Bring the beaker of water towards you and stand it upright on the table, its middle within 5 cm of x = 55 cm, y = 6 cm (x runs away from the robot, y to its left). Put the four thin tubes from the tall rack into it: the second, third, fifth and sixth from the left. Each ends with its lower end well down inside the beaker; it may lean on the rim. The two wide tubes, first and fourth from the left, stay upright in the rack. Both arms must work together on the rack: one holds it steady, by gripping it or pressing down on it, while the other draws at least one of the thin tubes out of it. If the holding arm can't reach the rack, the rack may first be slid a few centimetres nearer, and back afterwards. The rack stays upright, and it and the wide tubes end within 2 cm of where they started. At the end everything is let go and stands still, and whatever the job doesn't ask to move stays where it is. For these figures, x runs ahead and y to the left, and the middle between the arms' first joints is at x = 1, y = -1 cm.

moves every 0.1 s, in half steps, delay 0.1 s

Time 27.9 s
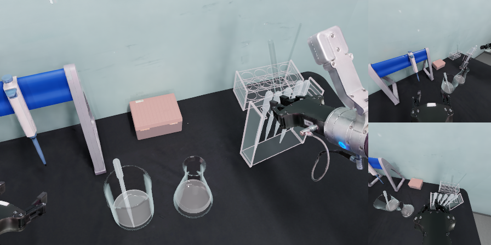C552 R543637368461552576589499547015e632602270 L433645327523550583596499473068e395598198

R558502526502504502500
R573500534504506503500
R551502521
R542502523
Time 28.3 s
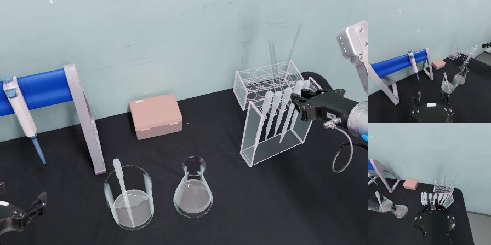C552 R552637372461551577589500546015e635600267 L433645327523550583596499473068e395598198

R534502523
R534500523
R519498514
R516500512
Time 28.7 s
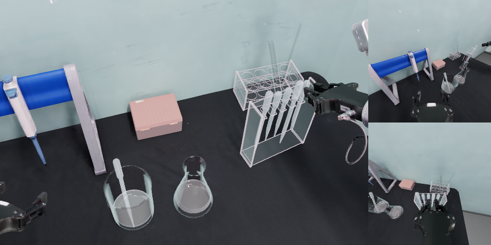C552 R559637377461551577589500545015e636599266 L433645327523550583596499473068e395598198

R516500512
R518500512
R516500512
R514500511
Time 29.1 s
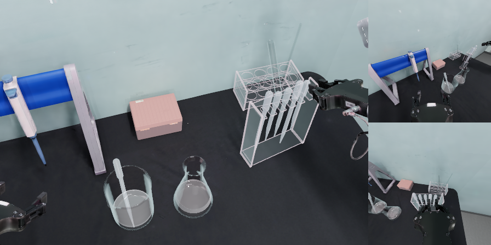C552 R561638379461551577589500545015e636599266 L433645327523550583596499473068e395598198

R514500511
R512500509
R507500506
hold
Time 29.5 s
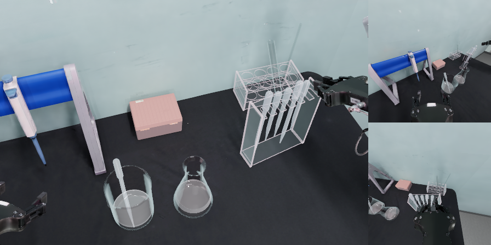C552 R563638381461551577589500545015e636599266 L433645327523550583596499473068e395598198

hold
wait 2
R492508517
R483516533
R480528535
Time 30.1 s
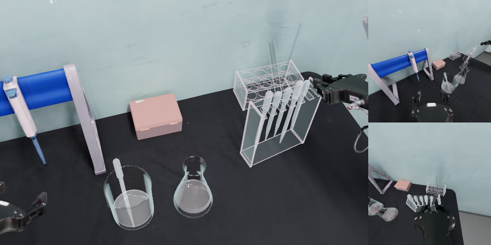C552 R563638383461551577589500545015e635600267 L433645327523550583596499473068e395598198

R482536529
R490540520
R492542511
R497534505
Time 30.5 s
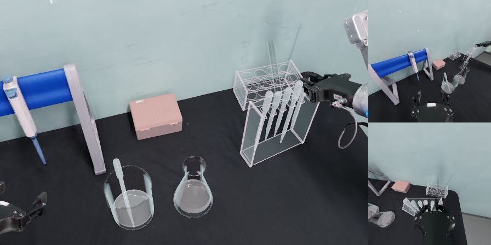C552 R560646389461550577589500545015e630603272 L433645327523550583596499473068e395598198

R498526502
R500514500500500500494
R500508498500500500494
hold
